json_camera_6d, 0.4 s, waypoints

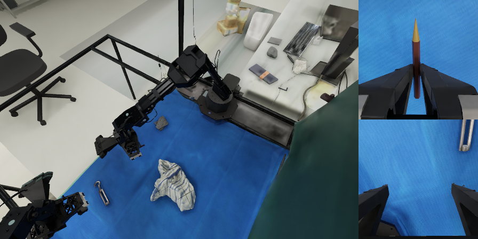R -346 319 543, -1 52 86, 78 -54 33, 65. L -196 128 751, 3 49 87, -43 -78 46, 5. Camera 761, 0 -51 -86
{"right": {"position": [-0.346, 0.319, 0.543], "rotation": [-0.629, -0.667, 0.399, 0.777, -0.536, 0.330], "gripper": 0.065}, "left": {"position": [-0.196, 0.128, 0.751], "rotation": [-0.903, 0.387, -0.188, -0.429, -0.778, 0.459], "gripper": 0.005}}

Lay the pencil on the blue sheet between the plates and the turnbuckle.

{"right": {"position": [-0.346, 0.319, 0.543], "rotation": [-0.629, -0.667, 0.399, 0.777, -0.536, 0.329], "gripper": 0.065}, "left": {"position": [-0.210, 0.145, 0.773], "rotation": [-0.906, 0.370, -0.207, -0.424, -0.777, 0.465], "gripper": 0.000}}
